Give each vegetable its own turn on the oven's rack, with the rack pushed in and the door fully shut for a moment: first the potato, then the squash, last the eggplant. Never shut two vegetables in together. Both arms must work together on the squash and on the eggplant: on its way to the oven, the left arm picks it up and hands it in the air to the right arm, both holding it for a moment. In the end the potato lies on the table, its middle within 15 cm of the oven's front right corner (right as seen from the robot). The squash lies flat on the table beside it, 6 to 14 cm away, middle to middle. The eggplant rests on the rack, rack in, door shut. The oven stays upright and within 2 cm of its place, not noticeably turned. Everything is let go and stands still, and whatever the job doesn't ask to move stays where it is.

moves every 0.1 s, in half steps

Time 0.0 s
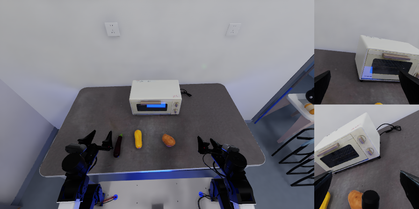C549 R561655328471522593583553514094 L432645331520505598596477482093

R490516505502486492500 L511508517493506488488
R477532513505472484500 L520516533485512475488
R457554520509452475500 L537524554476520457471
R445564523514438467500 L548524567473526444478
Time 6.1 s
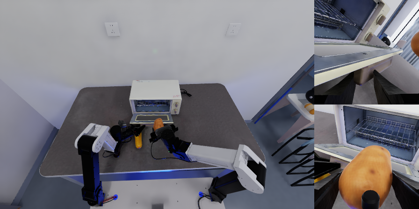C549 R501668354466537587593498537068 L478690368583507555549445432024

R495466512504542502490 L496506498512498509490
R502484508502524500490 L498500500508498506490
R504490504500512500490 L498500500506498504490
R504496502 L498500500506498504490
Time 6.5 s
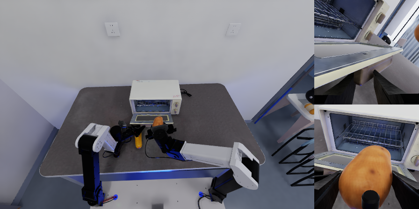C549 R501666355478536591597498524068 L478691367584508554550447431024

R502494502 L496500500506498504490
R502494502 L498498500506498504490
R502494502 L498498502504498502490
R500496502 L498496502
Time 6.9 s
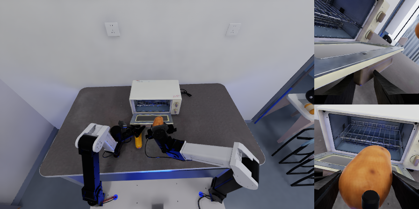C549 R501665355479536591597498523068 L478691367583508555550448431024

L498496502
L498496502
L498496502
L498496502
L500496502
hold
R494506528
R489512553
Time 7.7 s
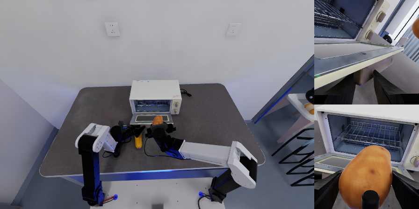C549 R500666358480536591597498522068 L478691367583508555551449431024

R481518581
R475520593
R475524593
R477526585
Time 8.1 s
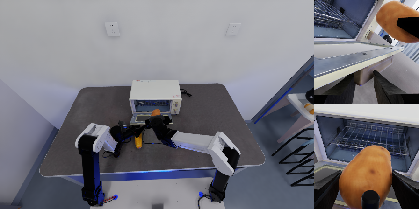C549 R497671375480537591598499522068 L478691367583508555551449431024

R477526581502496502490
R477526581504496502490
R477526581506496502490
R479526581508496500490
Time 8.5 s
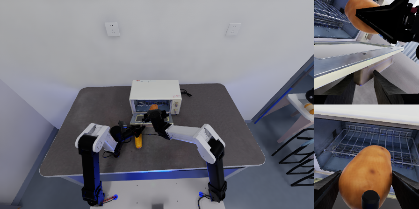C549 R493676391480535592598499522068 L478691367583508555551449431024

R479526583510496501490
R479524583512498503490
R479518581510498503490
R479514579508496502490
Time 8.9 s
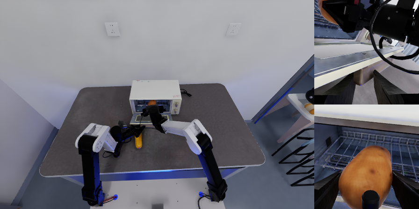C549 R489680407479529594598500522068 L478691367583508555551449431024

R482510569
R484512561
R490518541496498496490
R495522526492498496490
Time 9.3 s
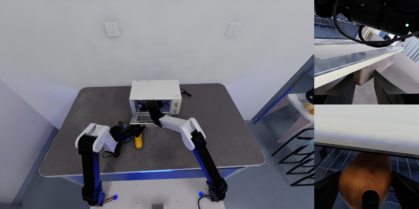C549 R487681417479527594597500522068 L478691367583508555551449431024

R497520510494498496490
R498514504
R500514502498498498527
R500514500498498498527
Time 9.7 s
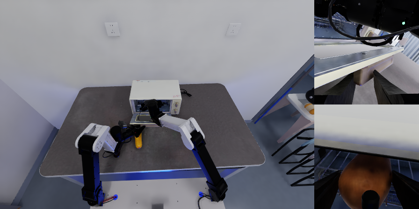C549 R486682418479528593597500522080 L478691367583508555551449431024

R500514500498498498523
R500512500498498498505
R500510500
R502506500
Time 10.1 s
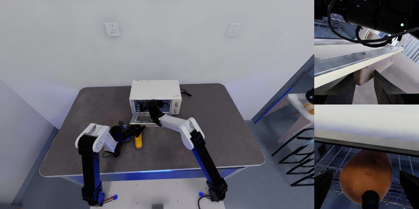C549 R486683418478529593597499523093 L478691367583508555551449431024

R502506500
R500504500
hold
R505494478
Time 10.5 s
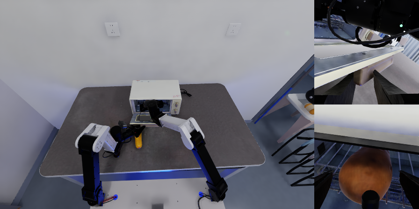C549 R487684417478530593597499523093 L478691367583508555551449431024

R509486456502500500500
R512472433
R513460419506500504500
R517462413500500504500
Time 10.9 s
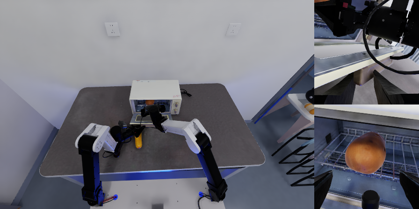C549 R490682404477531592597498524093 L478691367583508555551449431024

R519462413496502502500
R521462413494502502500
R521464411492502500500
R523464409494502500500
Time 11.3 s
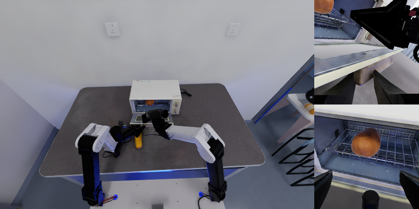C549 R493675387477535591597498525093 L478691367583508555551449431024

R523464407496504502500
R526460399
R528458391
R525462407
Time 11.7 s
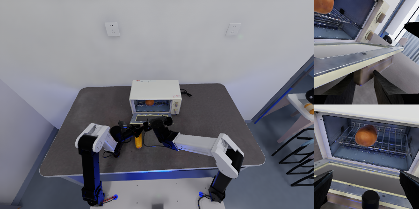C549 R497668368477536591597498525093 L478691367583508555551449431024

R522470425
R516484461
R509492484
R506496498
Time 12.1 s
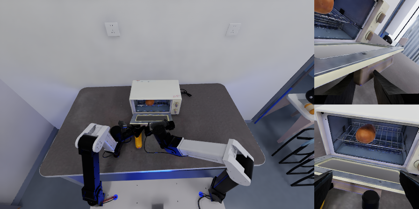C549 R499666361478536591597498524093 L478691367583508555551449431024

R504494498
R502494500
R502494500
R502494500
